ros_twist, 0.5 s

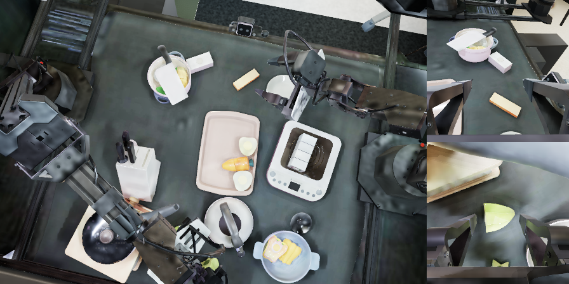R 278 -51 43, -9 -15 -99, -85 53 0, 60. L -123 71 153, -26 -86 -45, -97 21 15, 61. Camera 160 13 759, -18 -4 -98, -22 98 0

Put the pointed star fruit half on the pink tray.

right_twist: {linear: {x: -0.004, y: -0.004, z: -0.023}, angular: {x: 0.00, y: 0.00, z: 0.00}}
right_gripper: {position: 0.061}
left_twist: {linear: {x: 0.000, y: 0.000, z: 0.000}, angular: {x: 0.00, y: 0.00, z: 0.00}}
left_gripper: {position: 0.061}
